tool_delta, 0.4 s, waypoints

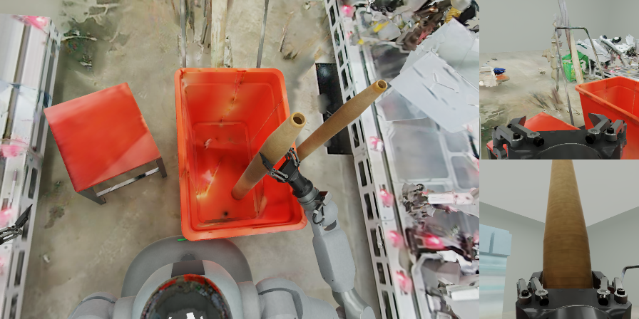R 217 776 287, -70 -42 58, 63 2 78, 68. L -460 840 124, 34 26 91, 94 -1 -34, 97. Camera 1533, 16 94 29, 99 -17 0

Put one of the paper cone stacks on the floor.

R645510550500502498459
